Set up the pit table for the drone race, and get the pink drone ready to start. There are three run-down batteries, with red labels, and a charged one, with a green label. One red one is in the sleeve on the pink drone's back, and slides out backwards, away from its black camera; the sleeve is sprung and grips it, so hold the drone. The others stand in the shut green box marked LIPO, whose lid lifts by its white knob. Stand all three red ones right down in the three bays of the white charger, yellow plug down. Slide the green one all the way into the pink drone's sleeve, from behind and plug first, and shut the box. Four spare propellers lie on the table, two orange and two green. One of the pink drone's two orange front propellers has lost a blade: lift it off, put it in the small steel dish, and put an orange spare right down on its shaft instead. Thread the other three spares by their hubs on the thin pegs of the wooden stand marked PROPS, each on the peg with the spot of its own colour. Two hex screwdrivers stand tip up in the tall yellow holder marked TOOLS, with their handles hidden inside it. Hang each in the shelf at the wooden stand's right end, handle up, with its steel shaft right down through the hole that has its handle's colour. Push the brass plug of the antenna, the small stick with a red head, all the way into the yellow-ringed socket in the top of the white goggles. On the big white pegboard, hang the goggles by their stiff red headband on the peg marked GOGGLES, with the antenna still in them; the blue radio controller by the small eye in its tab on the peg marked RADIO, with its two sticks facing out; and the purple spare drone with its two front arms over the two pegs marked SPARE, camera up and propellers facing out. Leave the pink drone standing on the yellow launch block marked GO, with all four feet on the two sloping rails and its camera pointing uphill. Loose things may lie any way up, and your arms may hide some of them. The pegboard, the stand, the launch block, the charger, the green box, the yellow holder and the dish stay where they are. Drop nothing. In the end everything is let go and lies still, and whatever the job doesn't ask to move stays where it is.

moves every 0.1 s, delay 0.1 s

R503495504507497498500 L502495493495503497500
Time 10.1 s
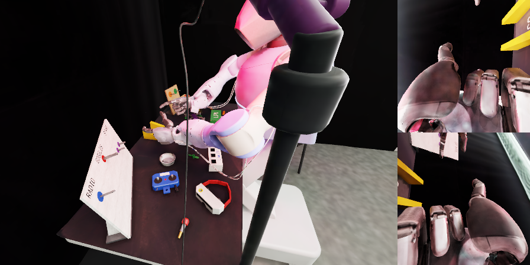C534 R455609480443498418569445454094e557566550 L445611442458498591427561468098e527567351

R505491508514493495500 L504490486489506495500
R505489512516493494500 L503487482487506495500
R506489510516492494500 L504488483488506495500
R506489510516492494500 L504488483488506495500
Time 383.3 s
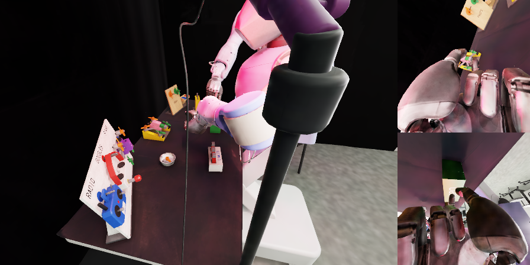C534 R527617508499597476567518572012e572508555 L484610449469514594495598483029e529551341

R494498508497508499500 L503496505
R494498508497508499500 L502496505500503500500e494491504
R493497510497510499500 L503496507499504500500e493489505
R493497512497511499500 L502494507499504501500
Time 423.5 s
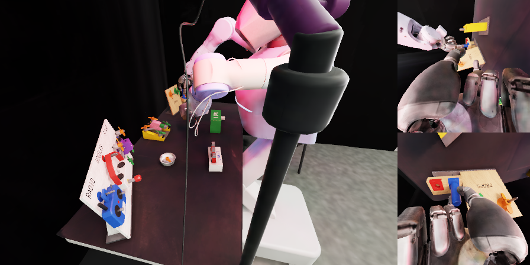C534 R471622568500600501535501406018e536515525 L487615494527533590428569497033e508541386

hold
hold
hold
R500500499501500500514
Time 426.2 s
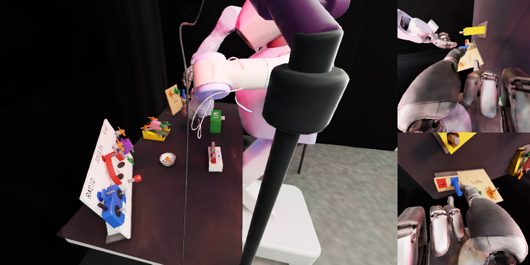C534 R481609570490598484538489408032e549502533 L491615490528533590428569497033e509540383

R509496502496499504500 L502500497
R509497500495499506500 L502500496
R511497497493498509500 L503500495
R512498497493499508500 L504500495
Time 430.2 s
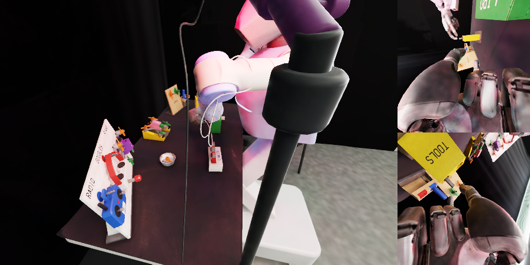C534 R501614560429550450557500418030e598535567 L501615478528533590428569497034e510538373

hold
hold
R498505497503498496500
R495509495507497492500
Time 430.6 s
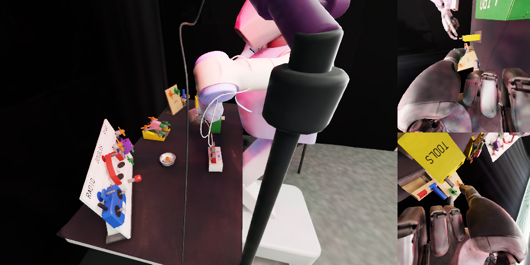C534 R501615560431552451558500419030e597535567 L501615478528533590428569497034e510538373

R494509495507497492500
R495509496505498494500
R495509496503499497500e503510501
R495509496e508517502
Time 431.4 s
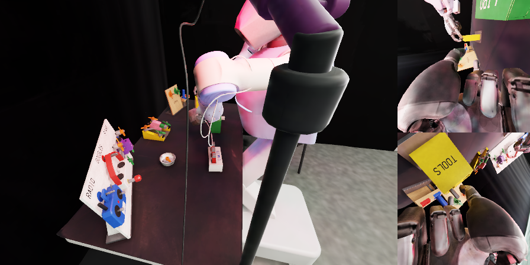C534 R498621557438562453561501421017e595537567 L501615478528533590428569497034e510538373

R500500500500500500495
Re504503500
hold
hold
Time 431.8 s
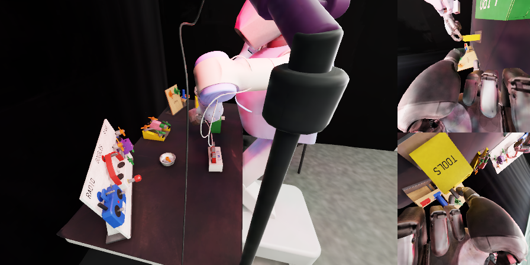C534 R498621557438562453561501421014e595538568 L501615478528533590428569497034e510538373

hold
R500500500500500500486
R500499500500500500486
hold
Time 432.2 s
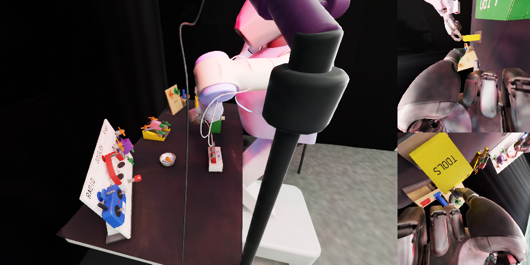C534 R498621557438562453561501421007e596538568 L501615478528533590428569497034e510538373

hold
hold
R500491500
R500483500
R499479500
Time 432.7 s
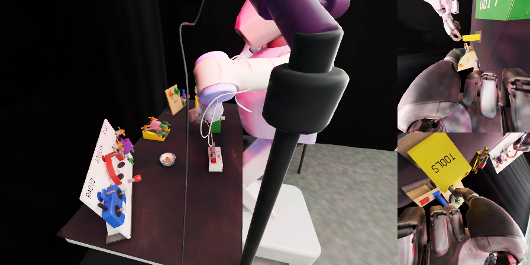C534 R498617557438562453561500421007e596533567 L501615478528533590428569497034e510538373

R499478500
R499477501e483467494
R499478501e483467492
R500479500
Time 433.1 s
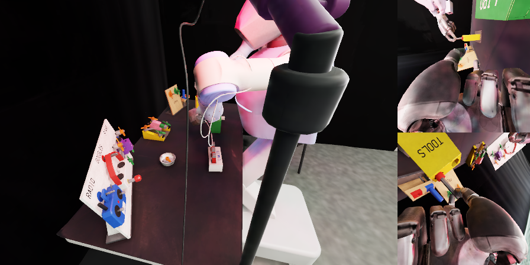C534 R498609557438562452561500421007e593523565 L501615478528533590428569497034e510538373

R500479500
R499479500
R500479500
R500476500
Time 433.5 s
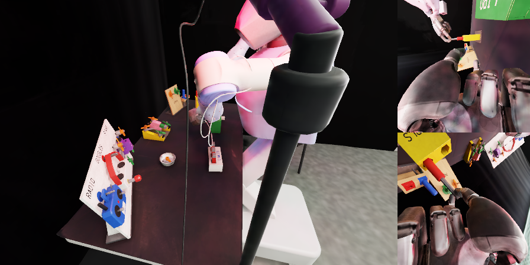C534 R498599557437562453561501421007e587511560 L501615478528533590428569497034e510538373

R500473500
R500484500
R500496501
hold
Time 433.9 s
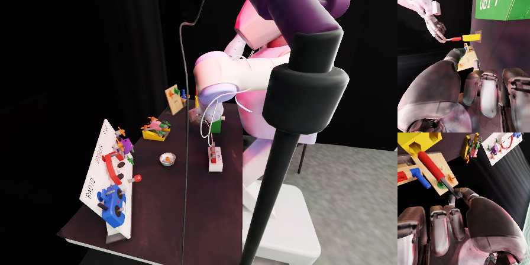C534 R498593557438562453561501421007e583503555 L501615478528533590428569497034e510538373

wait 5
R498498494498500499497 L498499503501501499500
R497496489497500497497 L496498505503502499500
R496496487496500496497 L497498506503503500500
R495497487496500495497 L497498506503503500500
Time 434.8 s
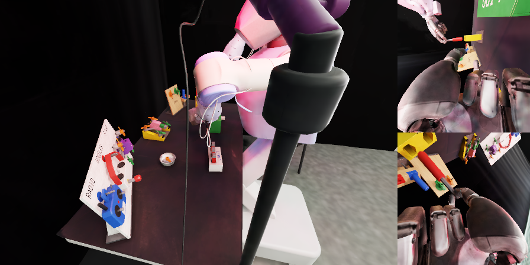C534 R496592553441563450561494421007e581500553 L499614480530530590428570501034e510538373

R496497487496501495497 L496498506503502499500
R496496489497501496497 L497499505502502499500
R496497489497500496497 L497499505502502499500
R496497487496500496497 L497498506503502499500
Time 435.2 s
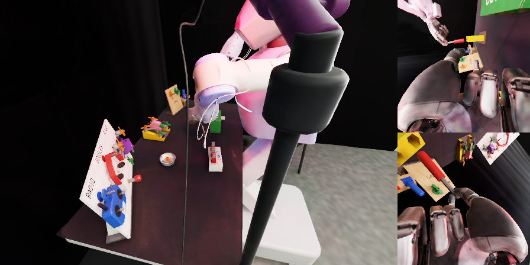C534 R495591548444564447560487421007e579497550 L498614482533527591429570505034e510539374

R496497487496500496497 L497498506503502500500
R496497487497500496497 L497498506503502500500
R496496487497501496497 L497498506503503499500
R496497489497501496497 L497499505502502499500
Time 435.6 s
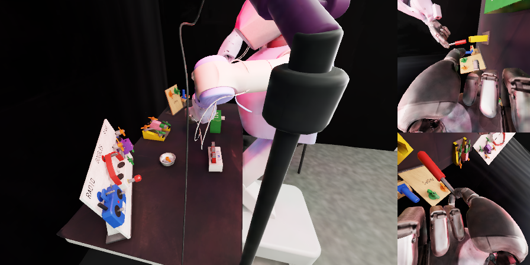C534 R493589542448564444558478422007e577494547 L496613484537522590430570511034e510541376

R496499488497500496497 L497499506502502500500
R496500487496499495497 L497498506503503500500
R496500487496499495497 L496498506503502499500
R496499487497500495497 L496499506503502499500
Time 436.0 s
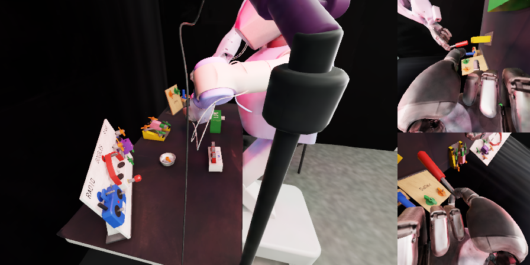C534 R491589537452564440557471423007e576492545 L494612486539519590430570516034e510542377

R496500487497500495497 L497498507503503499500
R497500489497500496497 L498498505503502499500
R497502490497500496497e489496490 L497499505503502500500
R496503488497499495497e487496489 L496499506503502500500
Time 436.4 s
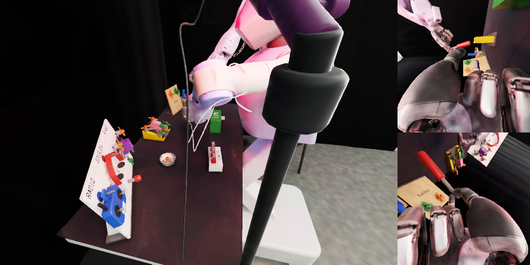C534 R490589532456564437555464425007e574491542 L493612489542514589432570521034e509544379

R496503487498498495497 L497498506503502499500
R496504487497499495497 L497498506502502499500
R496504487497499495497 L497498506503503499500
R497503490498499496497 L497499505503502500500
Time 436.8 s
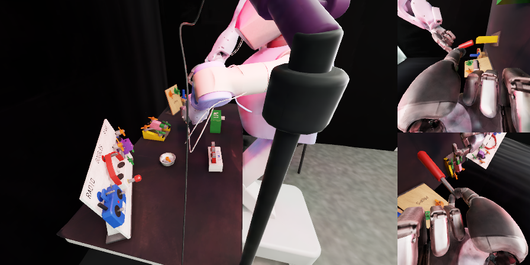C534 R488591527463565433554457428007e570491539 L491611491545510588433570526034e509546381

R497504490498499496497e488498490 L497499505502502500500
R496505489497499495497e485498488 L497498506502502499500
R496505488498498495497 L497498506503502499500
R497506489498498496497 L497499506503502499500
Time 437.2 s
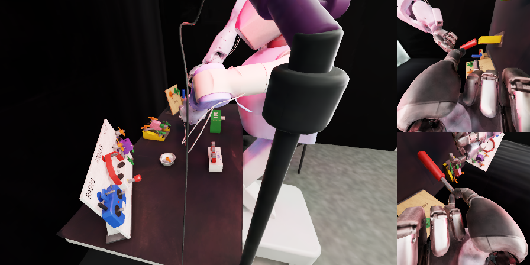C534 R487592522468565431552451430007e565490536 L490610493548507588434569531034e509547383

R497505490498499496497 L498499505502502500500
R497505491498499496497 L498498505502502500500
R497504492498499497497 L498499504
R498503493499500497497e490499490 L499499504502501499500
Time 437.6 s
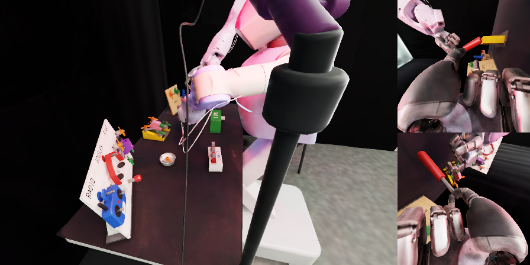C534 R486594518473564428551446433007e562491535 L488609495550504587435568534034e509549385

R498503494499499497497e490498488 L499499503502502499500
R498503494499499497497 L498499503
R498503495 L498499503501501500500
R499503495499499498497 L499500503e501507500
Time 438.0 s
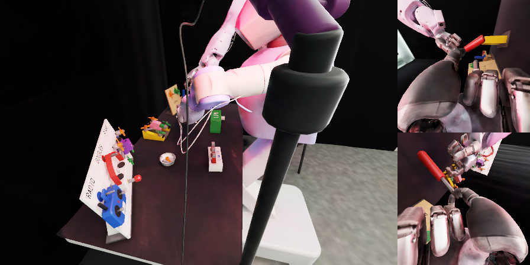C534 R485596516476564427549443434007e559491532 L487609496551502586436568537034e509550386

R499503496 L500500503501501500500e501507499
R499502496499500498497 L499500501
R499502496 L499499502501501499500
R499502496499499498497e493500492 L499500502
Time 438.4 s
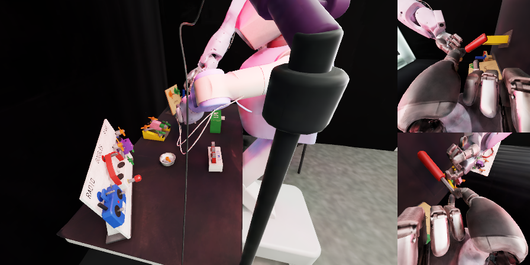C534 R484597514479563425548440436007e558492531 L487609497553501585437567538034e510552387

R499502497e493500492 L500500502501501500500
R499502497 L499499502
R499502497499500499497 L499499502
R498501497 L500500502501501499500
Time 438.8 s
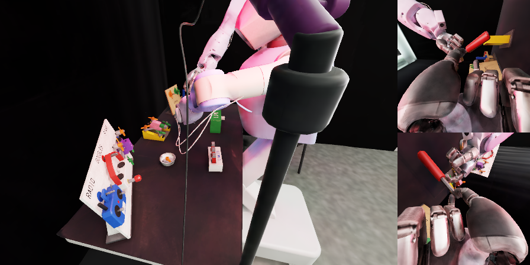C534 R484597512480563425548439437007e556492530 L486608498553500585437567540034e510552388

R499502497499500498497 L500500502
R499502497 L499499502
R499502497500499498497 L499499502501500500500
R499502497e495500493
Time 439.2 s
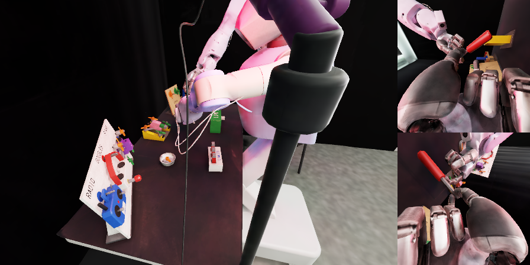C534 R483598511482563424547438437007e555492529 L486608499554499584438567541034e510553389

R499501497 L500500501501501500500
Le501506499
Le501505498
hold
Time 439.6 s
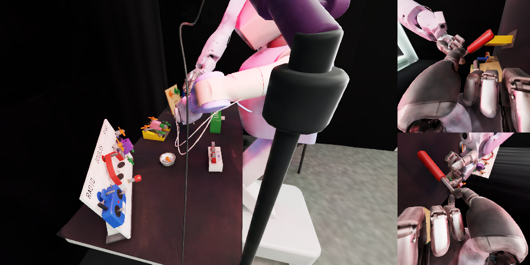C534 R483598511482563424547437438007e554492528 L486608499554498584438567542034e510554389

hold
hold
hold
hold
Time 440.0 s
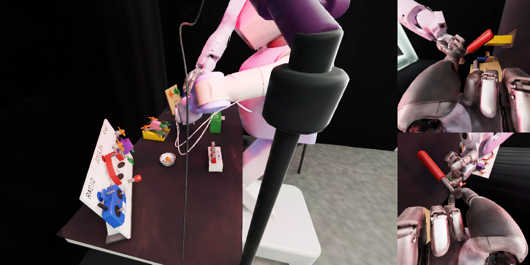C534 R483598510482563424547437438007e554492528 L486608499554498584438566542034e510554389

hold
hold
L502500503501500499500
L504500505
L505500506501499499500
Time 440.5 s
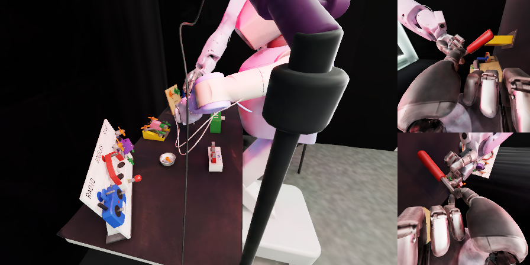C534 R483598510482563424547437437007e554492528 L487608500554497584439567542034e510555389

L504500505
L504500505501500499500
L503499504
L503499504501500499500
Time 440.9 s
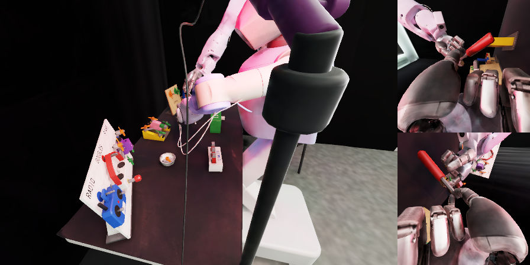C534 R483598510482563424547437437006e554492528 L488608502554496584439567542034e511556390

L502499503
L502500503
L501500503
L502499504
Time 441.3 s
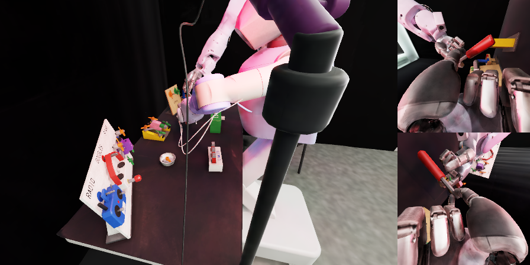C534 R483598510482563424547437437006e554492528 L489608503554495584440567543034e511557391

L502499504
L502500503e502506499
L502500503e502506498
L502500503
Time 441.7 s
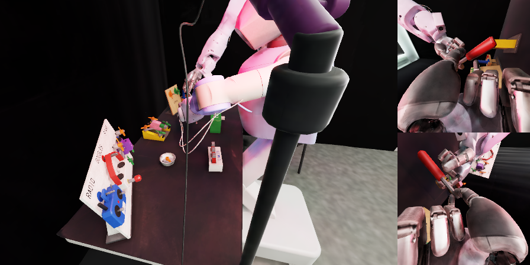C534 R483598510482563424547437437006e554492528 L490608504554495584439567543034e511558391

L502500503
L502500503
L502500503
L501500502500500500489
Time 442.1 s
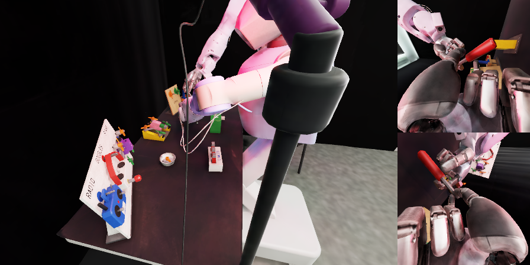C534 R483598510482563424547437437006e554492528 L491608505554495584439567543034e511558391

L500500501500500500489
L500500500500499500495
hold
hold
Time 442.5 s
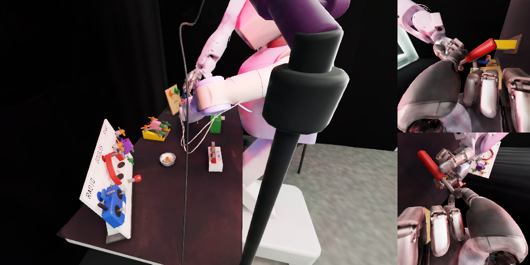C534 R483598510482563424547437437006e554492528 L491608505553495584439567543024e511558391

hold
L500500500500500499486
L500500500500500500486
L500500500500500500494
L500500500500500500494
